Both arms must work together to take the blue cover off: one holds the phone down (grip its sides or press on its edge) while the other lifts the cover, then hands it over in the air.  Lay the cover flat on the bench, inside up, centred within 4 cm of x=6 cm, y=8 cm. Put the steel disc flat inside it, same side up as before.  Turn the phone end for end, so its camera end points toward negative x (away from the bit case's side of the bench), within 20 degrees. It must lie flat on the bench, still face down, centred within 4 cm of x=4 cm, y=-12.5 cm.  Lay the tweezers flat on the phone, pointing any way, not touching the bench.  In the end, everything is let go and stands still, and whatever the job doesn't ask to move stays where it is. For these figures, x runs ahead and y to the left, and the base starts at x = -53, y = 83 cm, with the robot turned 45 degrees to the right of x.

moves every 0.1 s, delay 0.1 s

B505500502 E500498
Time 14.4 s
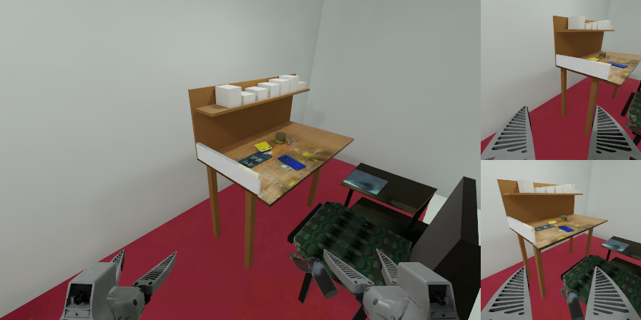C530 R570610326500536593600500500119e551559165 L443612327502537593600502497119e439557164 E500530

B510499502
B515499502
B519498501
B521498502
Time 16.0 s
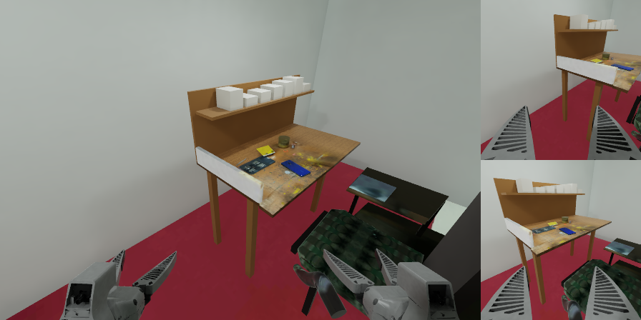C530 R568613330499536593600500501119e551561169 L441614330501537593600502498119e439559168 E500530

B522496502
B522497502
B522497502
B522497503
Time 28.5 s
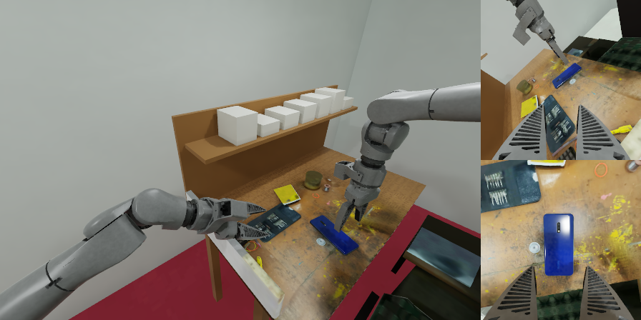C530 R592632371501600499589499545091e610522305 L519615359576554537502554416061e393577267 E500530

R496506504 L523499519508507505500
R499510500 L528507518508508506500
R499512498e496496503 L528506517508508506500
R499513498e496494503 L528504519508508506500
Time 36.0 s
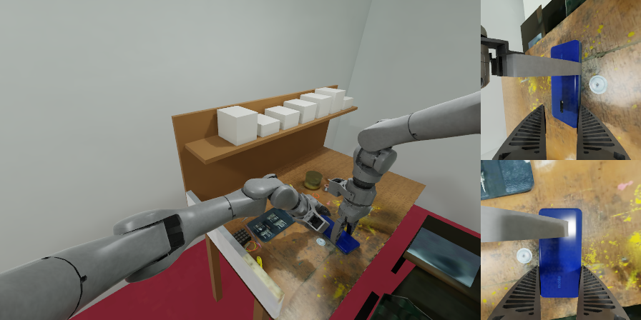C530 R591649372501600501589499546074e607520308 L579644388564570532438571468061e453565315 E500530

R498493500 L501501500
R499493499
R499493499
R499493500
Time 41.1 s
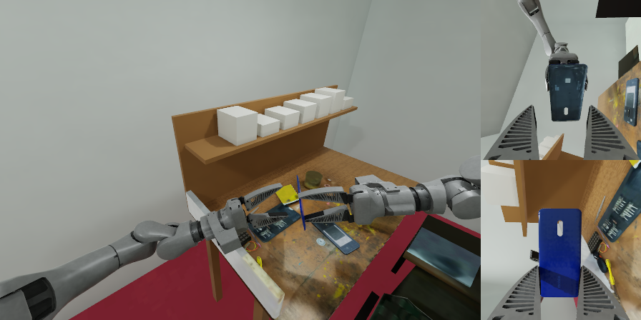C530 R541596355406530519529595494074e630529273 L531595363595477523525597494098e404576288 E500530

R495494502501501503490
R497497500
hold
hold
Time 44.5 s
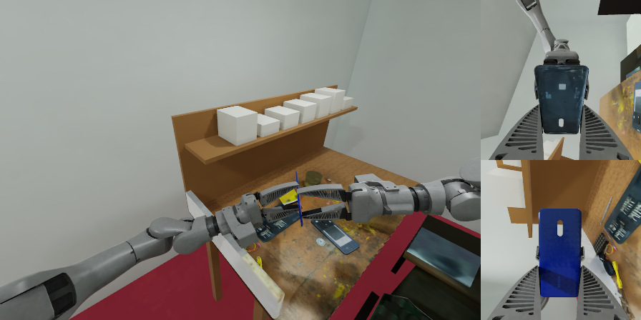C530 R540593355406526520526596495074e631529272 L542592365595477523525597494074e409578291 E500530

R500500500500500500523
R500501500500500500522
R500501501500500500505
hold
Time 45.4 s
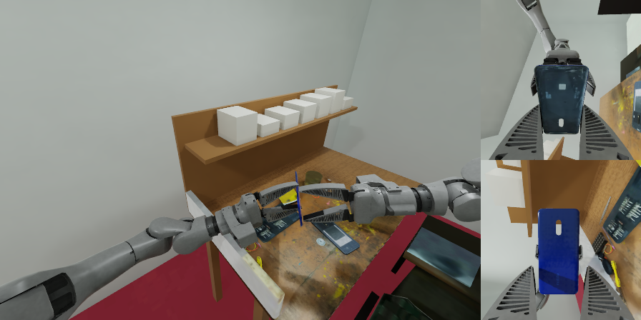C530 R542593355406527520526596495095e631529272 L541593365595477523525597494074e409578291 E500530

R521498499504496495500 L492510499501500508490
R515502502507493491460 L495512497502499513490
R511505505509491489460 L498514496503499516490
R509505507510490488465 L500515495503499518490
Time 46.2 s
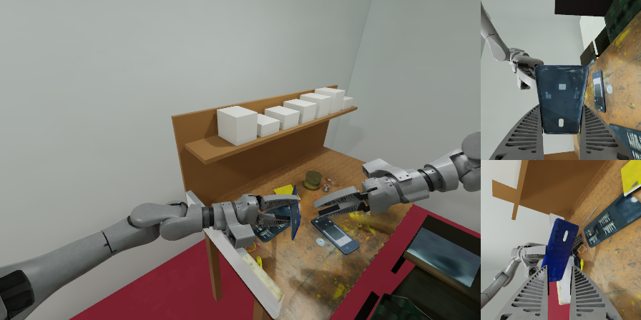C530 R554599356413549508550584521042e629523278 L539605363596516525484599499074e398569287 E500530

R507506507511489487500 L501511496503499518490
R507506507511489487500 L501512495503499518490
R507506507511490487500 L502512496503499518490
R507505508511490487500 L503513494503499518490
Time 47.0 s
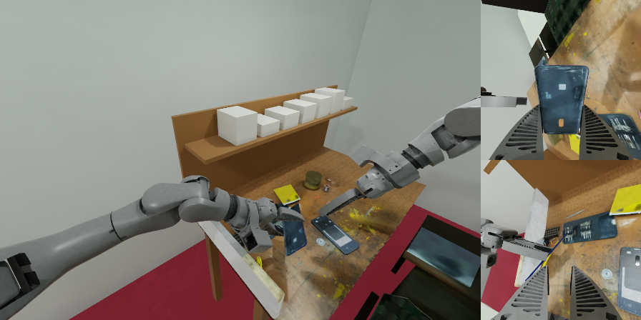C530 R562607360436577504564550558042e627515282 L539620359573562530435576503074e401565294 E500530

R508508505510489487500 L506508497504499518490
R508507506510489487500 L506508496504500518490
R508508506510490487500e501498498 L507507496503500517490
R508507506510490487500e502500496 L506508498503500517490
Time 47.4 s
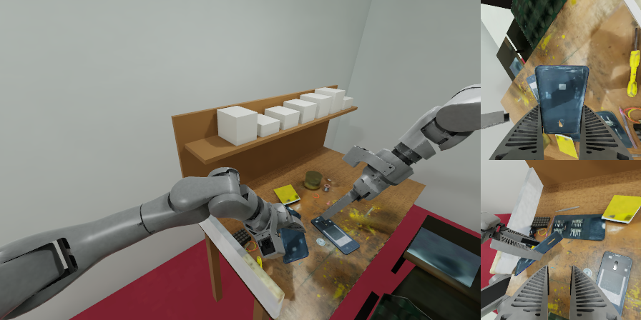C530 R566611363451587508562528573042e626511281 L540626356553578533416555504074e412565303 E500530

R508508505510490488500 L505510499504499518490
R508508505510490488500 L506510499504499518490e543442545
R507507505509490489500 L504504505505499518490
R506507504506491491500 L502495516507498517490
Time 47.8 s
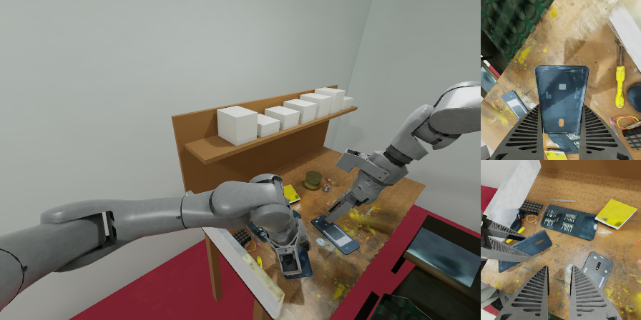C530 R570615365466593514554507584042e626511281 L540636350530589534405530505074e430554316 E500530

R506507505503491492500 L505497512507498518490e572424521
R507508505501492493500 L506502508506499516490e571441508
R508510503499492494500 L509501509506500513490
R508510504499492495500 L508511505503500508490
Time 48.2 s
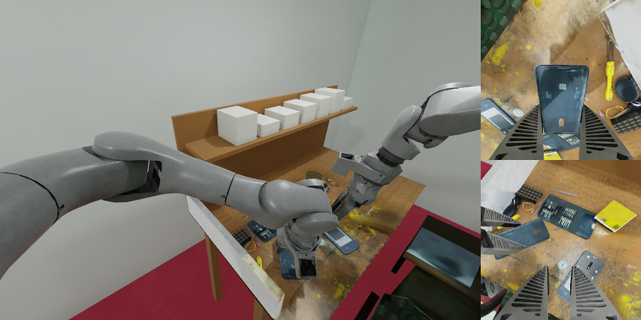C530 R573618367474595515544498590042e625509283 L540640352506592539400506503074e454530324 E500530

R508510504499493495500 L506519502502500505490e532493494
R508510504498493495500 L502521499e523493495
R508510504498492495500 L504514503
R507509505499492495500 L503509503
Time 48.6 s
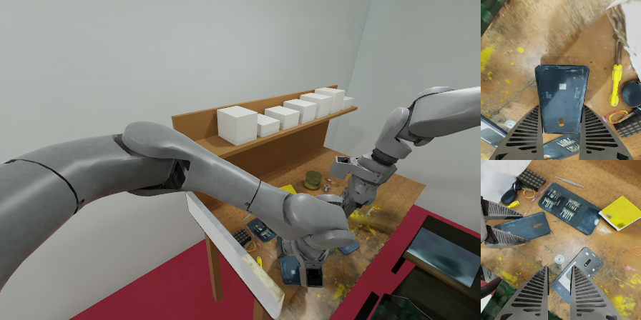C530 R576621369479597510534497594042e622507288 L541647352500591541400499503074e466527322 E500530

R506509505499492496500 L502507501e510491497
R507509505499493496500 L502505501e512485496
R507509506499493495500 L503499505
R500500500500500500500 L500500500500500500490 B500500500
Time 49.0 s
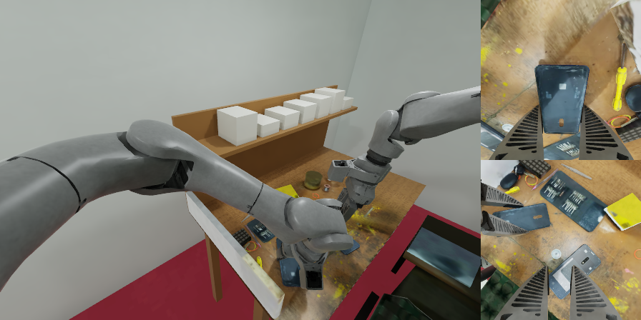C530 R580625371485599507524497597042e619507292 L541649352500591541400499502074e468526322 E500530

R500500500500500500500 L500500500
hold
R502500502
R500500500
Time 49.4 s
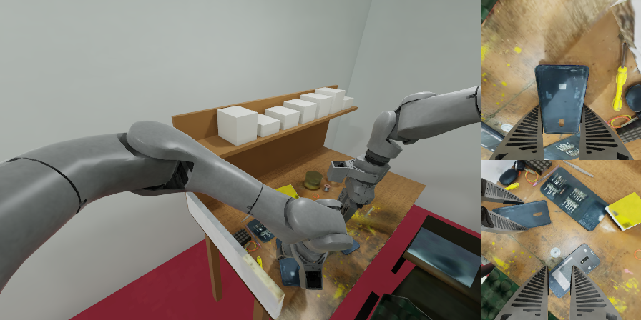C530 R580625371485599507523497597042e618507293 L540650352500591541400499502074e468527322 E500530

hold
R499506500500495498500 L501500500500500500524
R499511501499490496500 L501500500500500500524
R498513500499487495500 L501498499500500500522e508485497
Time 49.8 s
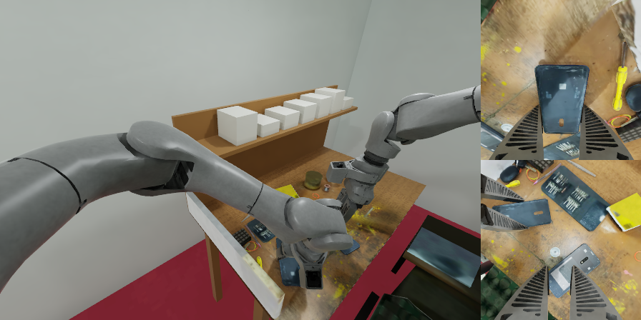C530 R580626371487599506518496598042e617507294 L541650352500591541400499502083e468526321 E500530

R497513501499487495500 L500496498500500500505e510479496
R496513500499487496500 L501481502
R497514500499487496500 L501474500
R497513500499487495500 L493472505501498497500
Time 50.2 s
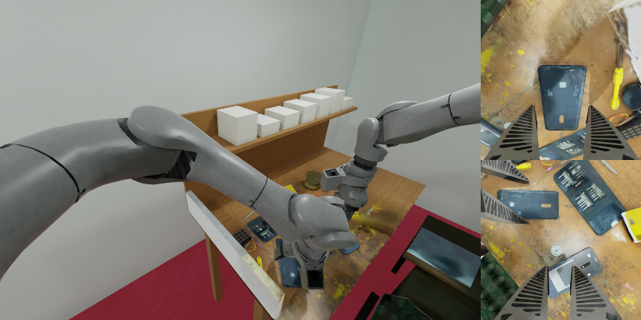C530 R579631372493600503500497600042e614508299 L541646351500592540400499502096e469520321 E500530

R497513500499488495500 L485473511500495495500e482465500
R497512500499489496500 L478479519499493493500e475466500
R498510500499490497500 L475479530500492492500
R498509500499492498500e497508505 L473485528499491492500
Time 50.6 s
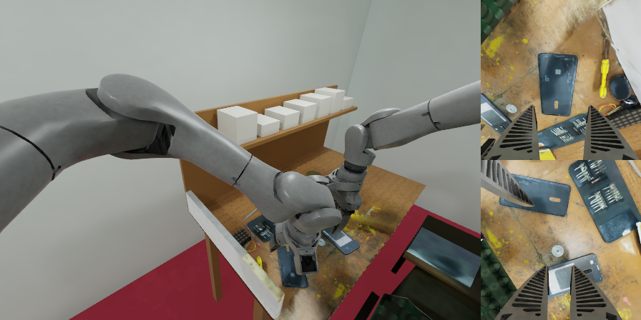C530 R578636372498600502483498599042e610509303 L536638355504592539400507496096e461510321 E500530

R498508499499493499500e499508504 L473488526499491492500
R496508498499493499500 L473489525499492492500
R497507499500492499500 L472490525498491492500
R497504499500495500500 L481494516499494495500
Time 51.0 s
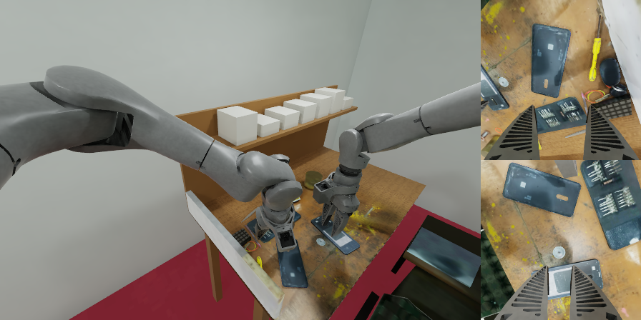C530 R577639372500600501473499596042e609511305 L526633365511592538403518484096e446508322 E500530

R498504499500496500500 L485494513499495496500
R499504499500496500500 L486494513499496495500
R499504499500496500500 L485494514499496495500
R500504499500497500500 L487495511499496496500
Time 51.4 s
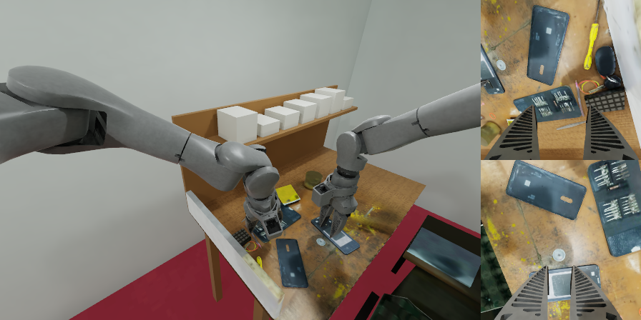C530 R576640372500600501466499594042e609512305 L519631371514592537406524477096e436508321 E500530

R500504499500497500500 L490496509499497497500
R501503499 L492496507500498497500
R501502499 L493496507500498498500
R501502500500499500500 L495497505
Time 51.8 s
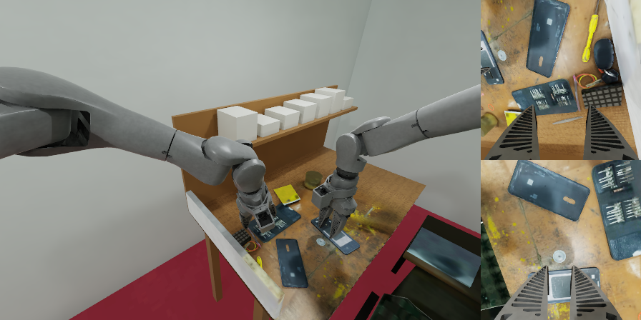C530 R576641372500600501463499593042e609512305 L515630374517592537408528473096e431508320 E500530

R501502499 L497498503500499499500
R500504499500497500500 L498498503
R499505499500495499500
R498505498500494500500
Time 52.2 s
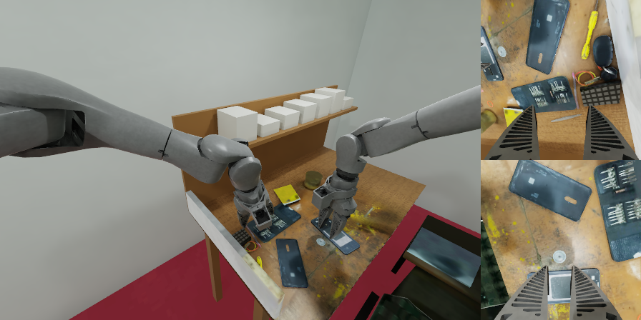C530 R576642372500600501460499592042e609512305 L514629376517591537409529472096e429508319 E500530

R498505499500494500500
R499504499500497500500
R500502499
hold
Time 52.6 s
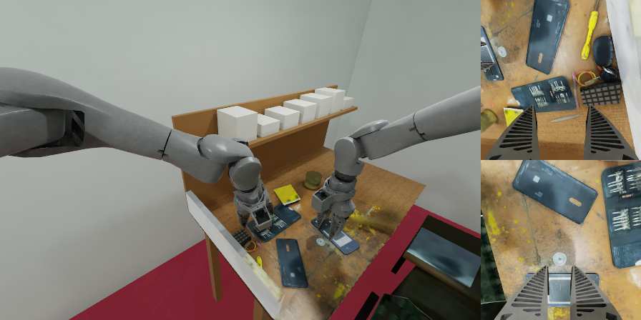C530 R575643371500600501455499589042e608513306 L514629376517591537409529472096e429508319 E500530

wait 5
R499503500
R498506499
R497509498
R496509497
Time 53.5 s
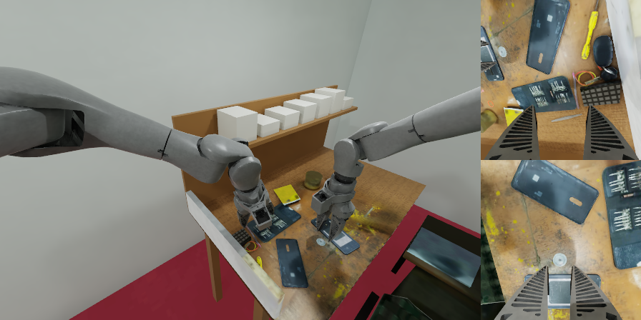C530 R575644371500600501455499589042e608513306 L514629376517591537409529472096e429508319 E500530

R496509497
R495508498
R495508498
R495507499
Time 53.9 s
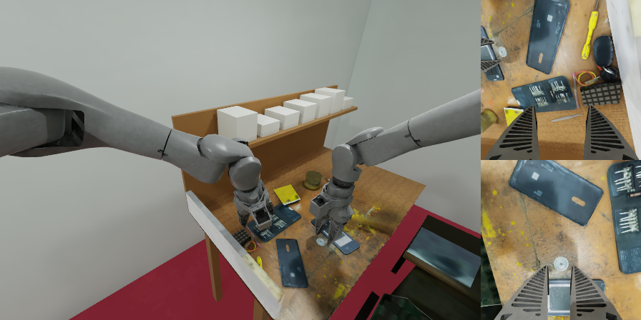C530 R574648370500600501455499589042e608515307 L514629376517591537409529472096e429508319 E500530

R495505499
R496504500
R496504501
R496504501
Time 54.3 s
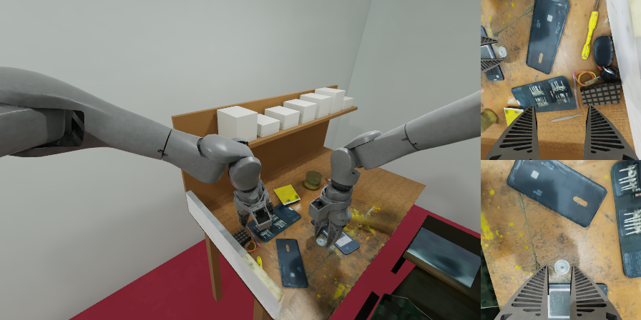C530 R573650369501600501455499589042e607516307 L514629376517591537409529472096e429508319 E500530

R497503501
R497502502
R498502502
R498502502
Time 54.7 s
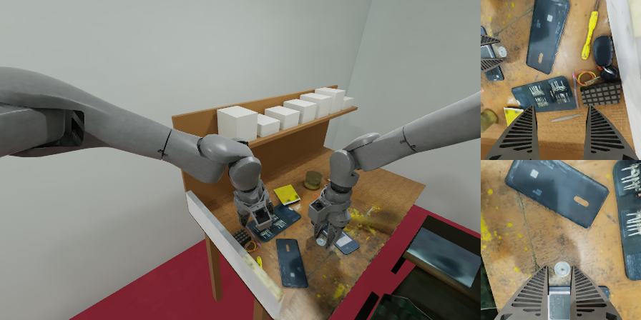C530 R573651369500600501455499589042e607517307 L514629376517591537409529472096e429508319 E500530

R498501502
R498501502
R498501502
R498501502
R498501502
R498501502
R498501502
R498501502
R498501502
R498500502
R498501502500499500495
R498501502500499500495
R498501502500500500490
R497501501500500501490
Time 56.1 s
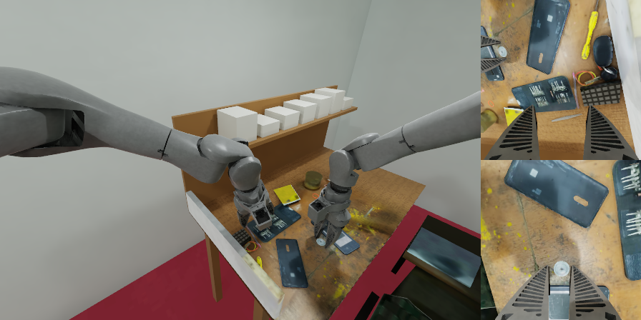C530 R573651370501600501455499589037e607517308 L514629376517591537409529472096e429508319 E500530

R497499501500500501490
R498498500500500501490
R498499500500500501490
R497499501500500500490
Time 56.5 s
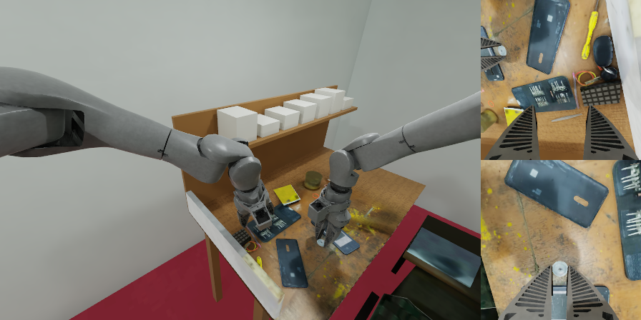C530 R573651369500600501455499589027e607517308 L514629376517591537409529472096e429508319 E500530

R498499502500500500495
R498499501500500500495
R498495501500500501495
R498491501500500501505
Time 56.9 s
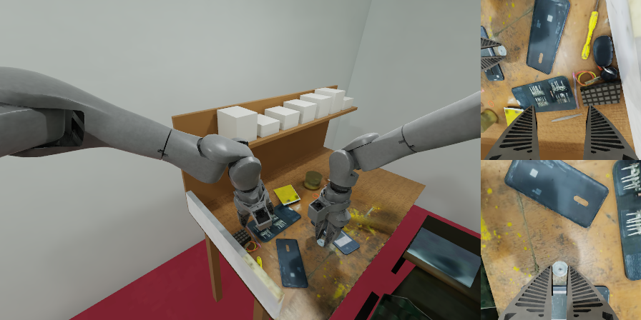C530 R573651370501600501455499589027e607516308 L514629376517591537409529472096e429508319 E500530

R498486501
R498483500
R499488500
R500495501
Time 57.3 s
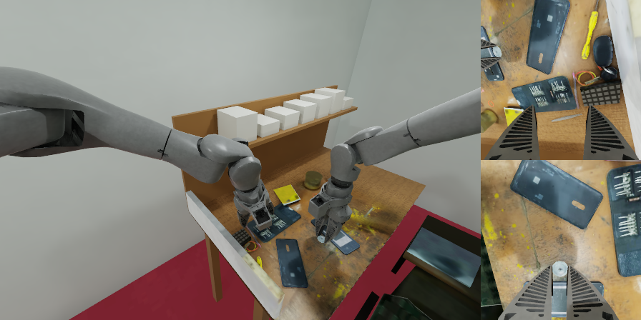C530 R573646370500600501454499589027e607514307 L514629376517591537409529472096e429508319 E500530

hold
hold
hold
R487501491 L499501504499497497460
R475501483 L498502508498493493460
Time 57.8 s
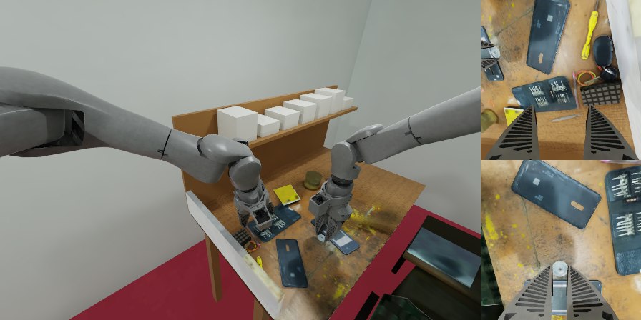C530 R572646369500600501455499589027e607513306 L514629376518591537409530471087e429508319 E500530

R468500479 L496504511498491491460
R479499489 L495504508499494495475
R479499489 L495504507498494495484
R472499486 L497504509498492493500
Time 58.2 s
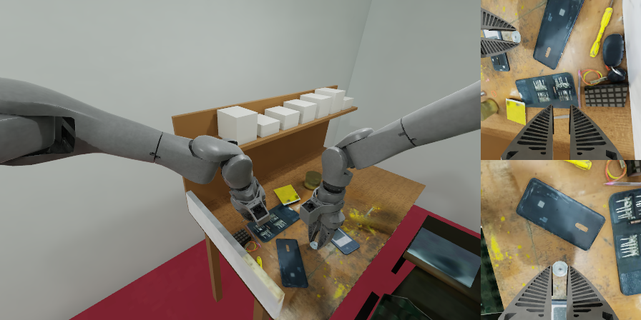C530 R563646362500600501455499589027e606511307 L514629379523590537415537463028e424511318 E500530

R466499481 L495505512498491491500
R480500488e496503504 L495505507498494495500
R480500488e496505504 L494505507498494495500
R475502483 L496504510498492493500
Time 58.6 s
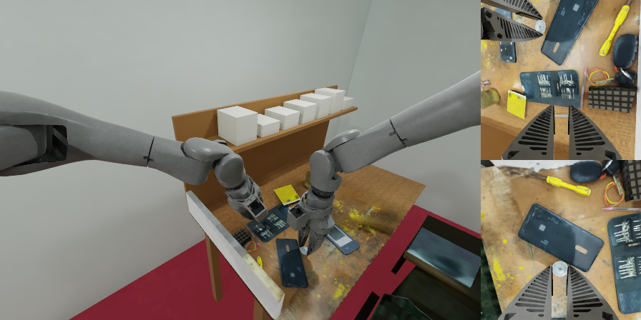C530 R553645357500600501455499589027e603510309 L513630382529588537423544455026e420514317 E500530

R469503478 L494505512497491491500
R473505480 L494506513497489490500
R477507483 L493507513496487488500
R487509490 L493508511495485489500
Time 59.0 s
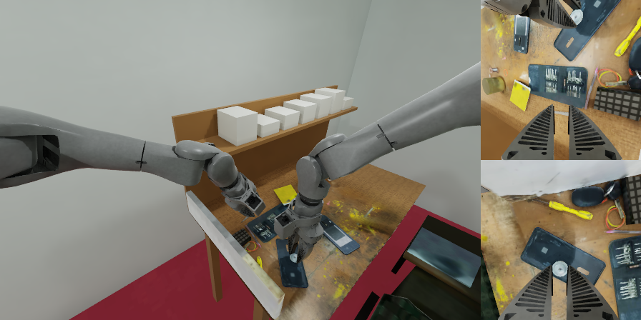C530 R542646350500600501455499589027e600511312 L513630387536585539436552444026e416518316 E500530

R495511495 L492509509494484491500
R498509498 L495508507493484492500
R499506500 L495508506493484492500e494520498
R499504501 L495508505493485492500e494521497
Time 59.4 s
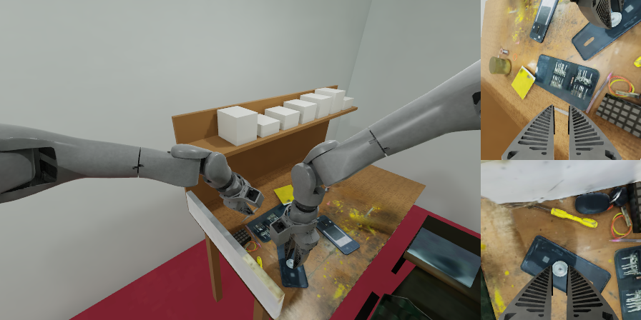C530 R540649348500600501455499589027e598513313 L511630391539583540458555428026e412524315 E500530

R499503501 L494513502492484492500
R499500501500500500514 L495511503493484492500
R499497501500501500513 L496510504493484492500
R500487501500505500509e505500498 L496510503493484492500
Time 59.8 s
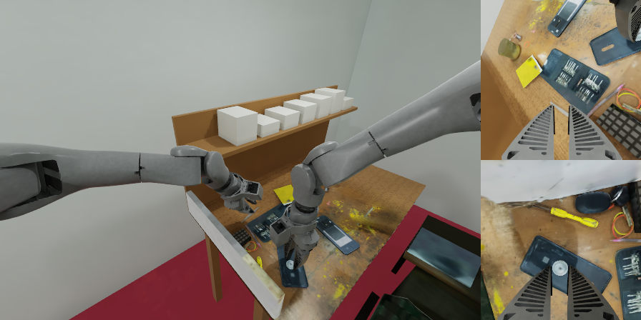C530 R540650348500600501455499589033e598513313 L511632393540582541482552416026e411530314 E500530

R501478503500508500500e507496495 L495510504493484492500
R509481506500513500540 L496510503492485492500
R514486511501517500540 L496511503492485492500
R519491514501519500538 L497510503493485493500
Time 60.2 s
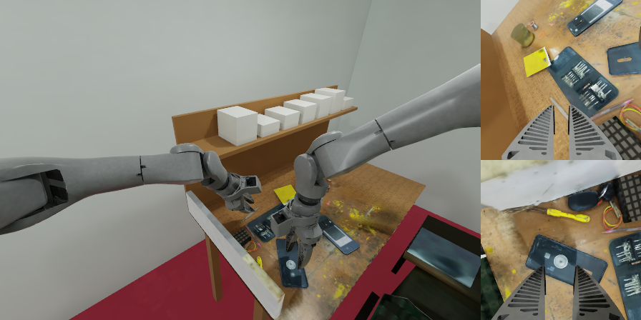C530 R543644349500600500468500595064e600513311 L510633395541580543507544411026e410536313 E500530

R521493516501519500520 L497511502493484493500
R522495517501519500511 L497511502493484492500
R522496516500520500500 L497512502492485492500
R523497514500520500500 L497512501492485492500
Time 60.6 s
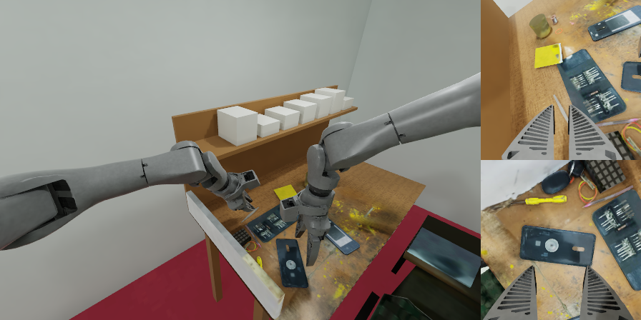C530 R551641354500600501494499600091e604514309 L509634397541579545531534411026e410543312 E500530

R523498514500520500500e510514495 L497511502492485492500e503526495
R523498513500520500500e509515496 L497513501492485492500
R524500511499520500500 L499516499492485492500
R524499512500520500500 L500517500492485492500
